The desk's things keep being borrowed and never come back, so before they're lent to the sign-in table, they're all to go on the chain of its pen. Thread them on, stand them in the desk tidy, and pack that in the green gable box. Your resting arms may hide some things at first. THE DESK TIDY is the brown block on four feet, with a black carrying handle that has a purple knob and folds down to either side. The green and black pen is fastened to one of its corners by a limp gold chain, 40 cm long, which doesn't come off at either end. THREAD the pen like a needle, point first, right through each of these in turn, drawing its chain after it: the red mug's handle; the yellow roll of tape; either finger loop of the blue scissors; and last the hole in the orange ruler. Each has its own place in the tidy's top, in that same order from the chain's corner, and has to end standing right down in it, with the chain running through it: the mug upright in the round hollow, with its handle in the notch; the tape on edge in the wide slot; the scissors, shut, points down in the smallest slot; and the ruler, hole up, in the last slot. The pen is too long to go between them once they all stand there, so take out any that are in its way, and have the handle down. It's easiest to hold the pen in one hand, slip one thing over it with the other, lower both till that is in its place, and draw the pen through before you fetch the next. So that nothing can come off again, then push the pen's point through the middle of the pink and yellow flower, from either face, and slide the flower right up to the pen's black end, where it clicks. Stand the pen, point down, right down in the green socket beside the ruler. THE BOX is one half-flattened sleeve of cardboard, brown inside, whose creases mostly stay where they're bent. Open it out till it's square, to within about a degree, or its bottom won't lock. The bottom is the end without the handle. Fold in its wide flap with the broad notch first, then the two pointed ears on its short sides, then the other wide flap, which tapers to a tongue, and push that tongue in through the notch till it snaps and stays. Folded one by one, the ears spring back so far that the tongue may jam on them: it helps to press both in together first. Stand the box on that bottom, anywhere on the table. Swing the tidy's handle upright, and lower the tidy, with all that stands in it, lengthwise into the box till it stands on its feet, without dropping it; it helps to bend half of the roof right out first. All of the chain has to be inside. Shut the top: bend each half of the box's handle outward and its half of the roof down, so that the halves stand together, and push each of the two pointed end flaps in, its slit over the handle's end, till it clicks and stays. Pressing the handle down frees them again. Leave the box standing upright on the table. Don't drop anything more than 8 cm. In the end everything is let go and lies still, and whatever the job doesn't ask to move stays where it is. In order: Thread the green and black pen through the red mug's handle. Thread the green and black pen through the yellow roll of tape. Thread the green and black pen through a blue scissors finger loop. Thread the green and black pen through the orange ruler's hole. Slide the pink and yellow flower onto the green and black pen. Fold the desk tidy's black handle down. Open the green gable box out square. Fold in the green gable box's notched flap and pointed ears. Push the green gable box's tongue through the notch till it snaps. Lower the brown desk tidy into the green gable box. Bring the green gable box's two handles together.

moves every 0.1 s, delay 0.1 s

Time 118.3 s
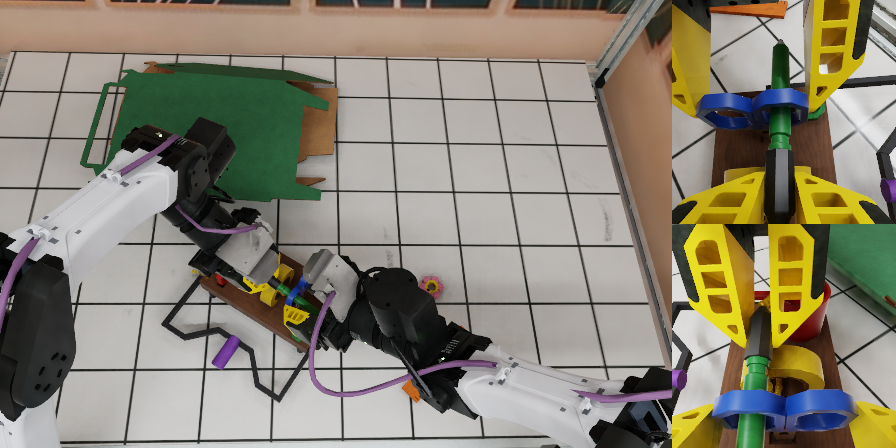C563 R494684318425543551554495584060 L485684320562569463442508419014

R501503499
R500503499
R501503499499500499514
R501503499499500499509
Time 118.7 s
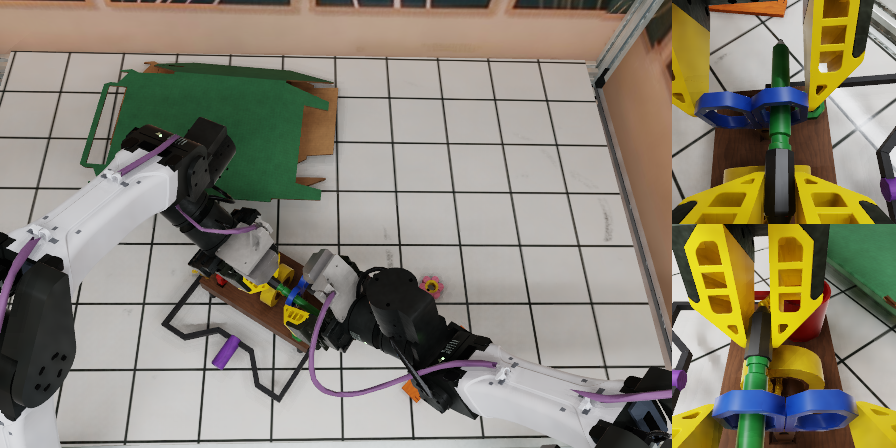C563 R494684318425544550554495584061 L485684320562570463442508419014

R501502499500500499506
R500496500
R499494501
R500494501
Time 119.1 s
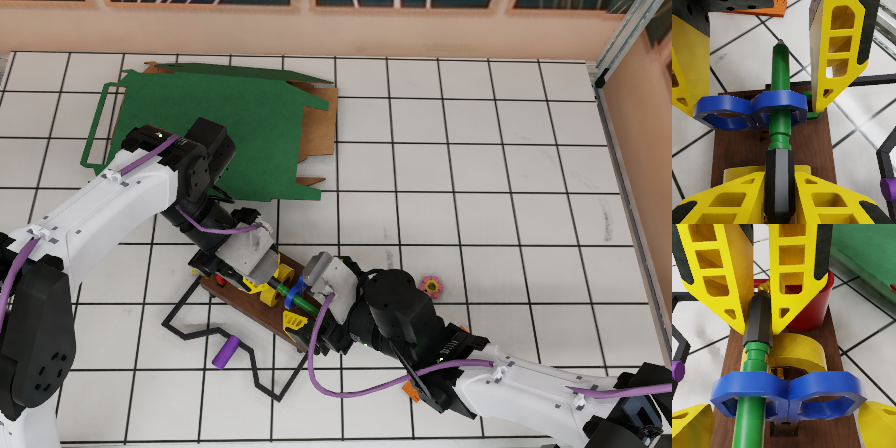C563 R494686318426545550554495584069 L485684320562570463442508419014

R500494501
R505491498
R509489495501500500500
R509490494
R507497491497500497500
R506505490494501494500
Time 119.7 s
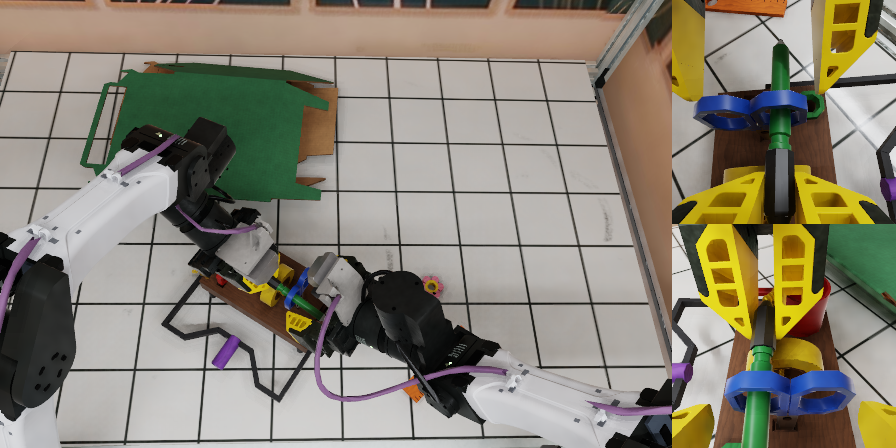C563 R496683316426544550554495584069 L485684320562570463442508419014

R505507490493501493500
R503504492493502494500
R499501492494502495500
R497497494494502496500
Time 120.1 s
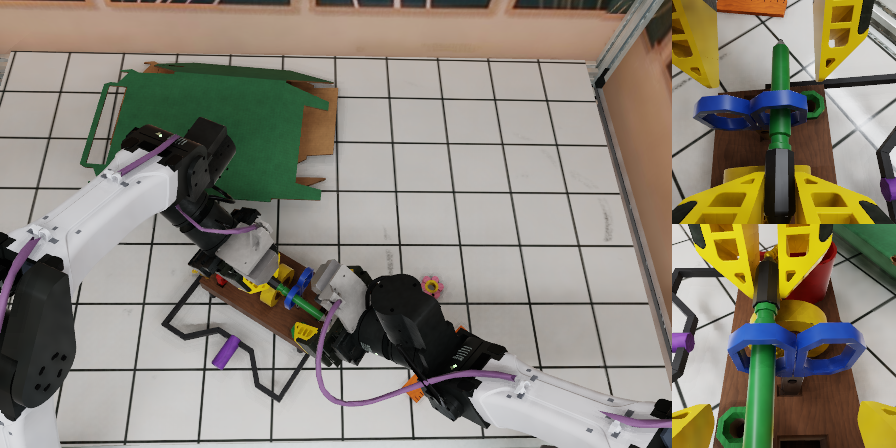C563 R499688313430554547554497584069 L485684320562570463442508419014

R496493496494503496500
R495489499496503499500
R495488500
R496489502
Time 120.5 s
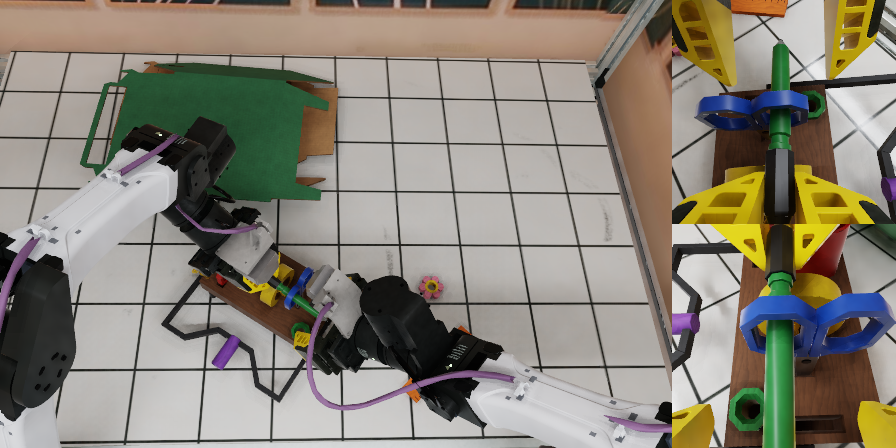C563 R499690311434561544555499584069 L485684321562570463442509419014

R495488503
R494486503501501503500
R494486503502501503500
R494486503502501503500
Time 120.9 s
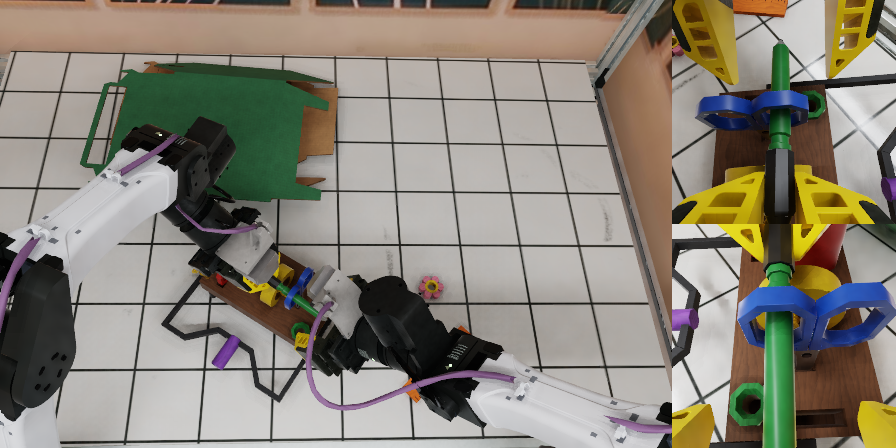C563 R499690311435562544556499583069 L485684321562570463442509419014

R495490502
R498495502
hold
hold
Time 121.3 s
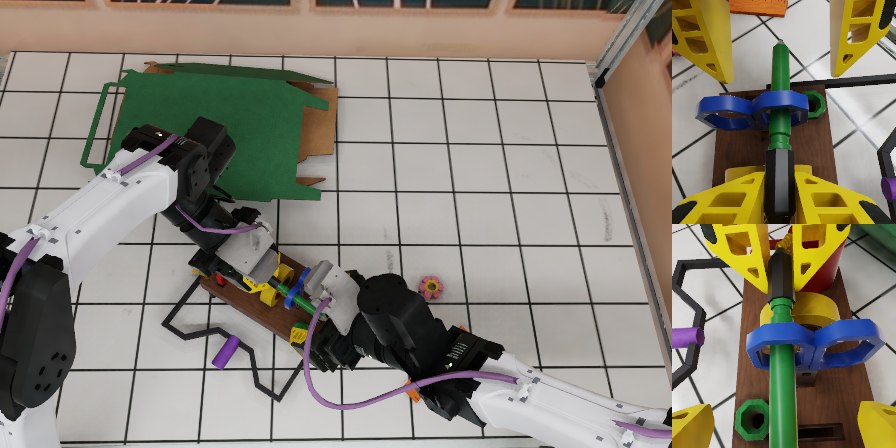C563 R498687312434559546556500583069 L485684321562570463442509419014

hold
R499500500500500500460
R499499500500500500460
R499499500500500500460
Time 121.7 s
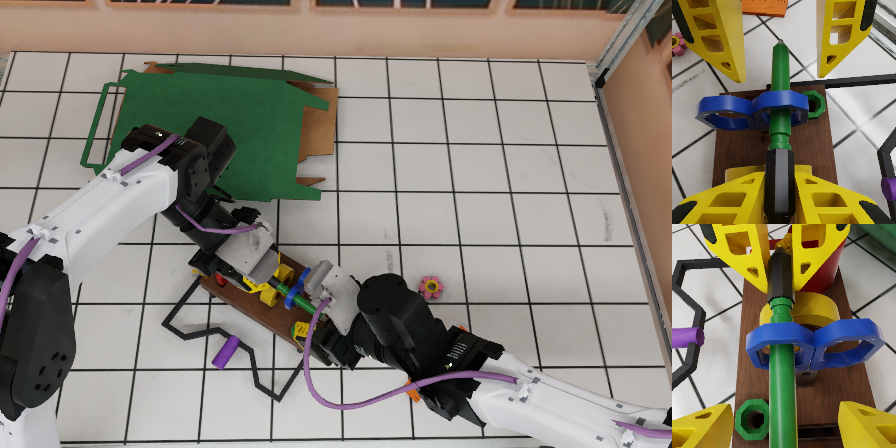C563 R498687312434559546556500583040 L485684321562570463442509419014

R499499499500500500469
R499500499500500500479
R499500499500500500490
R499500500500500500490
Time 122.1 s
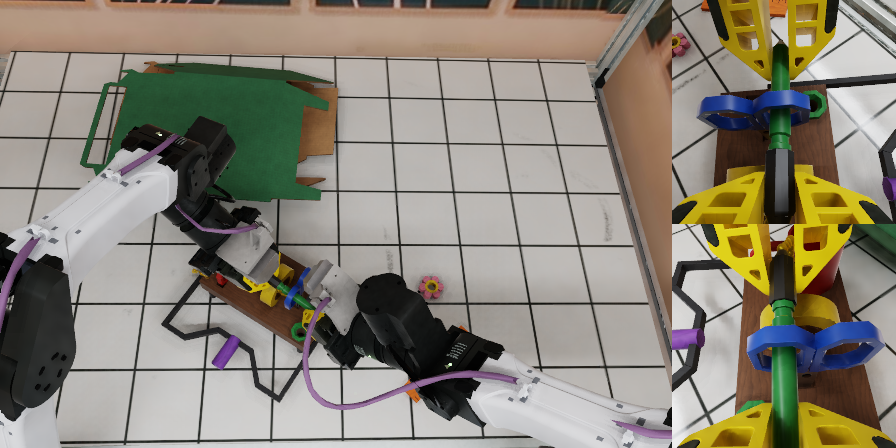C563 R497686312434559546556499583010 L485684321562570464442509419014

R499500500500500500490 L499500499500500501514
L499500499500500501510
L499500499500500501507
hold
hold
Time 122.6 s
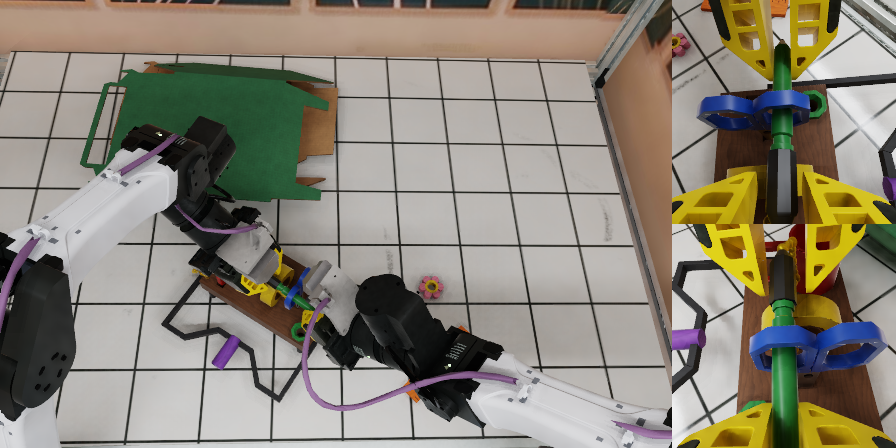C563 R497686311434559546557500582011 L485684321562570464442509419023

hold
hold
L493494503
L487488507
R502500499497498494490 L482483509
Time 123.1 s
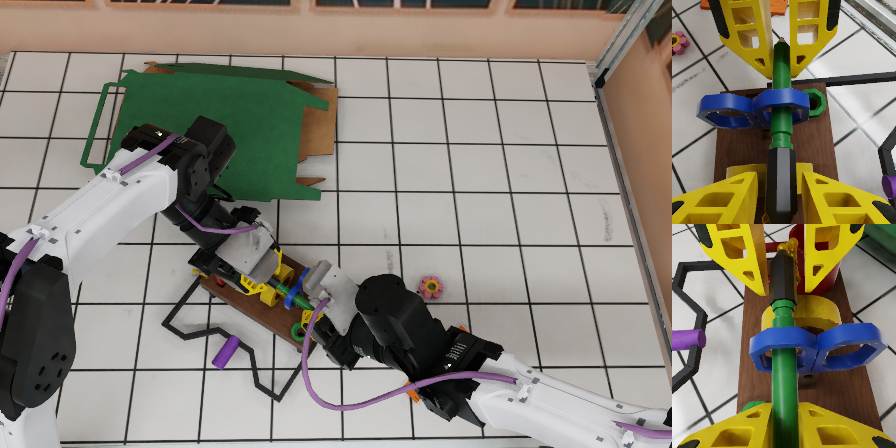C563 R497686311434559546557500582011 L485684321562570464442509419022

R504500498493497489490 L478484509
R507502496492496488490 L483491504
R511509493493496488490 L490498498497502501500
R514515488494496490490 L495502494497503501500
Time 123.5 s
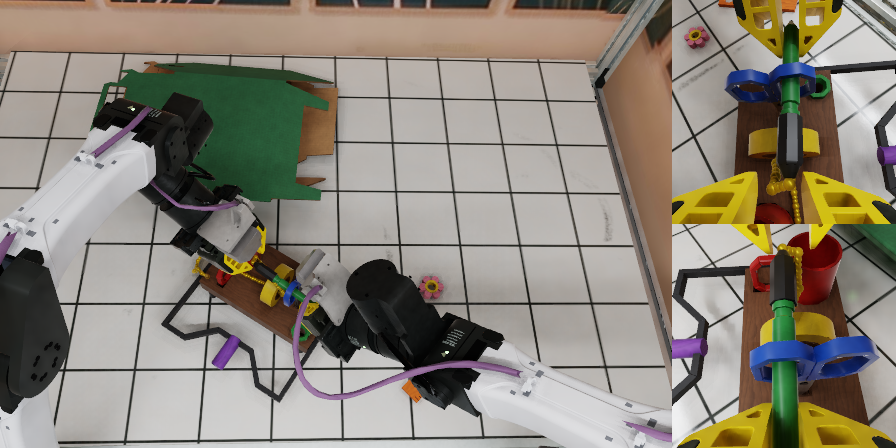C563 R496682313436563545557499582011 L480678326563571467444511418022

R514514488495496492490 L497503494497502501500
R512508490498496495490 L498502496
R512504491499496498490 L499502496
R512503492500497499490 L499501497
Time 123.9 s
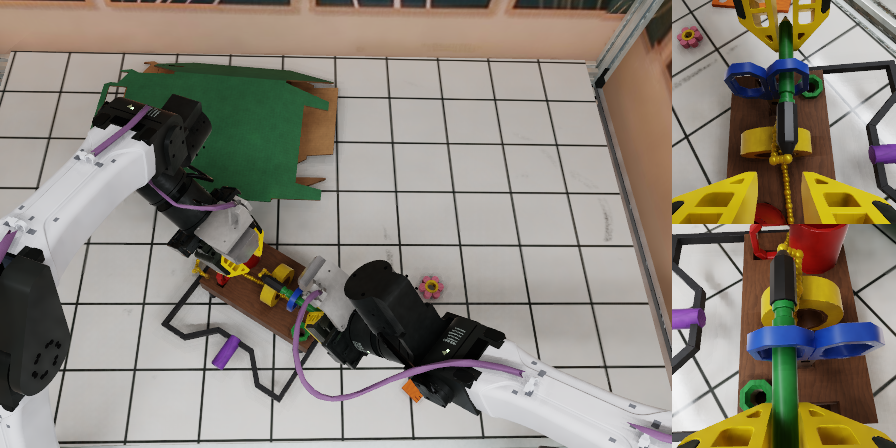C563 R499685310441570540556499583011 L479678325562570465443509418022

R514506491499497498490
R515512489498497497490
R517514488498497497490
R517514488498497497490
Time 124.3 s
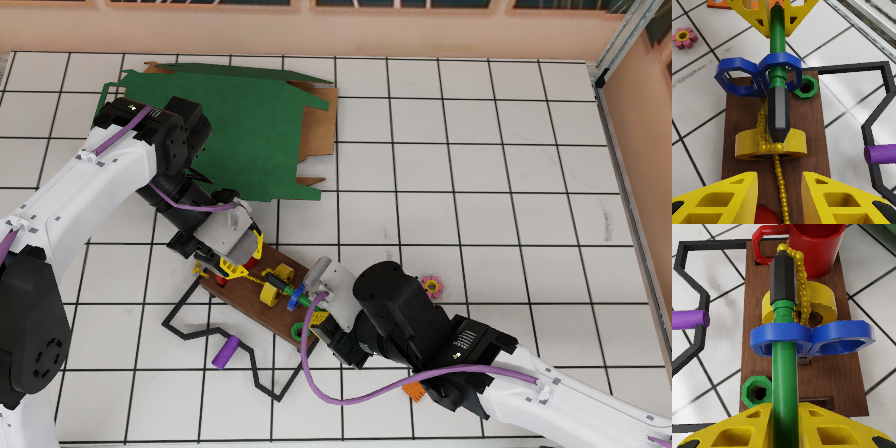C563 R501683309440568541555498583011 L479679324561570463442508419022

R516513488498497497490
R519513486498497498490
R523513484498497498490
R526512482498497498490
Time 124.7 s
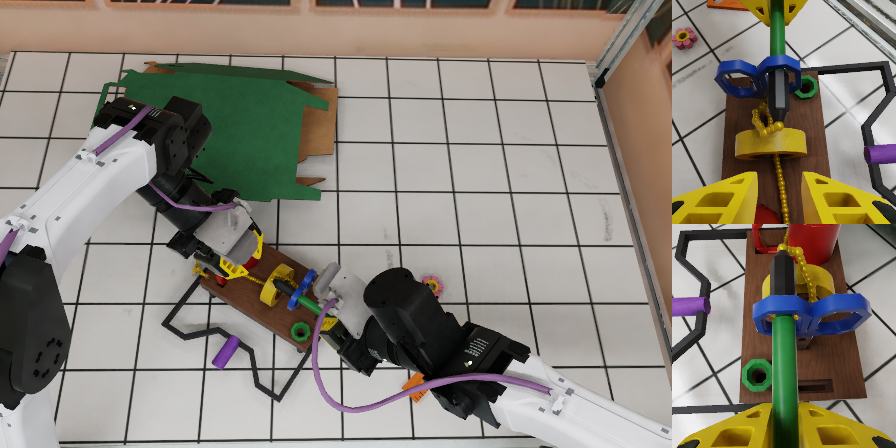C563 R503684308440569541555498583011 L479679324561570463442508419022

R525511483498497497490
R521511484498497498490
R515511488498497498490
R513511489498497498490
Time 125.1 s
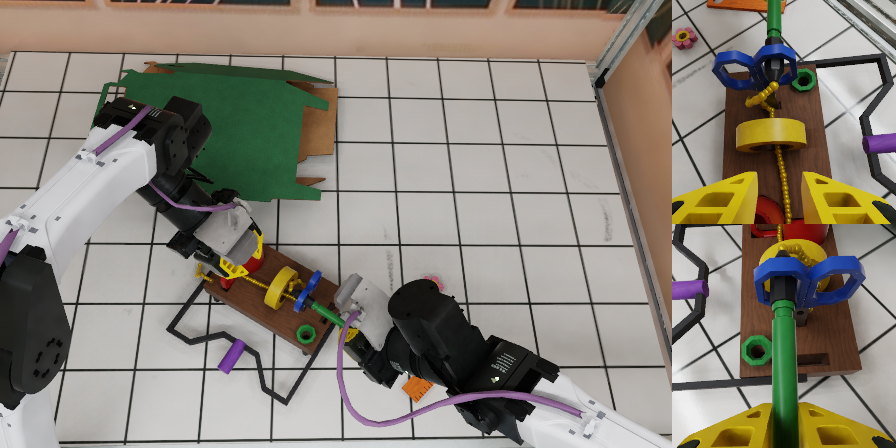C563 R510684304441569541556498583010 L479679324561570463442508419022

R512510490499497498490
R513511489499497499490
R514511489499497499490
R513510489499497499490
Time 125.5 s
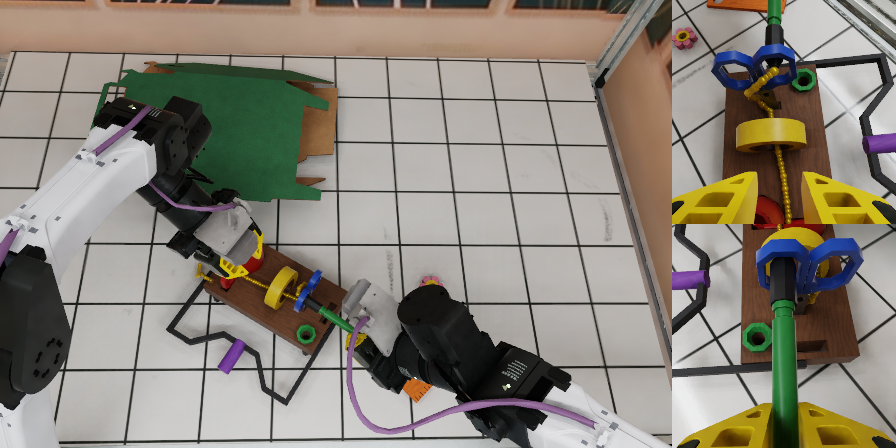C563 R512684303441569541556498583011 L479679324561570463442508419022

R512511490498496498490
R510514490497496498490
R508515491497496497490
R506515491498496497490
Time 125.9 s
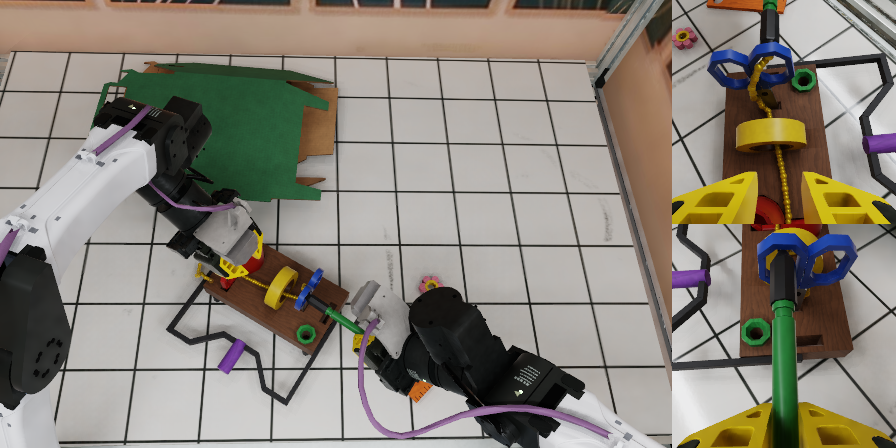C563 R514683302440568542556498583011 L479679324561570463442508419022

R506514492498497498490
R506514492498497498490
R506514492498497498490
R505512494498497498490
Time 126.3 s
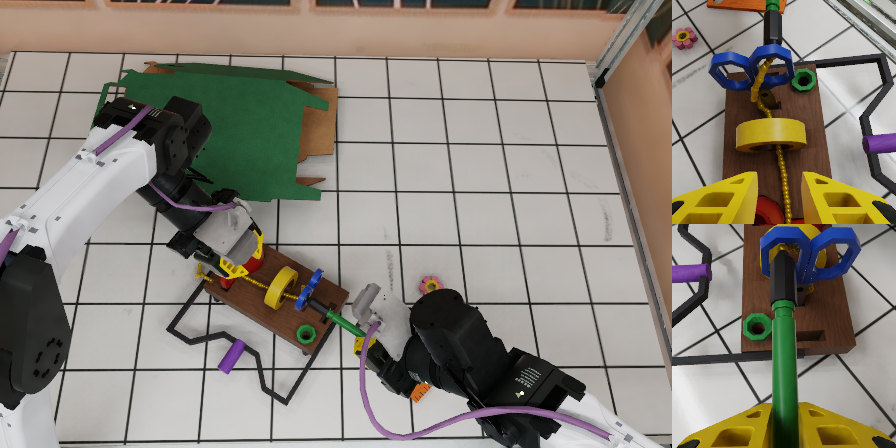C563 R515684301440569541555498584011 L479679324561570463442508419022

R502507497
R501502499
R500502499
R501502499
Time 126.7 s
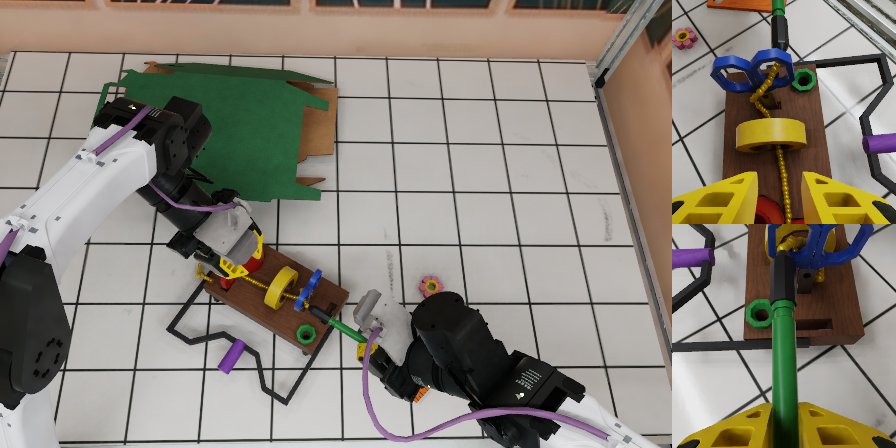C563 R515686300440570539553499585011 L479679324561570463442508419022

hold
hold
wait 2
R509497503499498498490 L514494497499497498506
R519494505498495496490 L527488494498494497506
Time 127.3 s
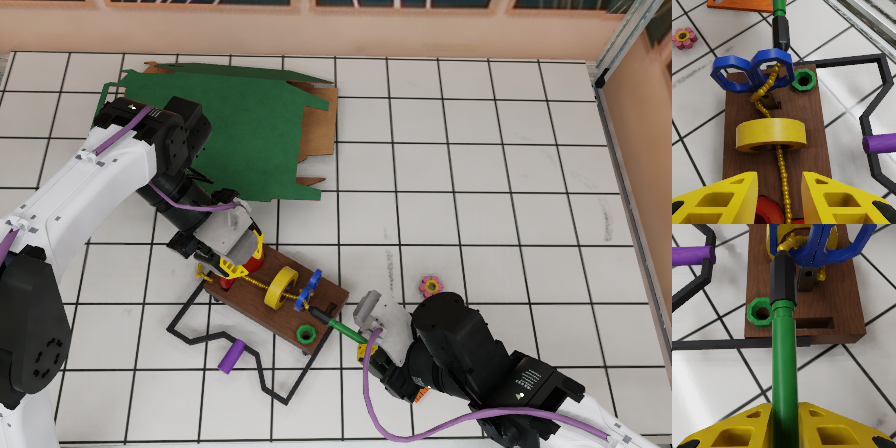C563 R516686300440570538553499585011 L479679324561570463442508419023

R525491507498493495490 L537482493497491495500
R523484506499489495490 L548479489497490493500
R520479504499487495490 L550478488497488491500
R520481503499486495490 L551476488498486490500
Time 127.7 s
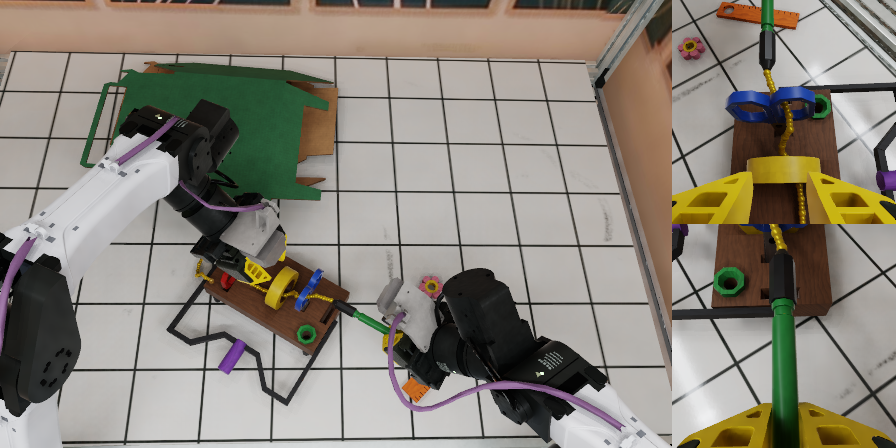C563 R525686303444575535552499586010 L488678322563569464447504415028

R511487499498487496490 L537478494499488490500
R514490498497487496490 L539479496499488489500
R517488499497487495490 L542481496499488489500
R521485504497488495490 L545483493499488489500
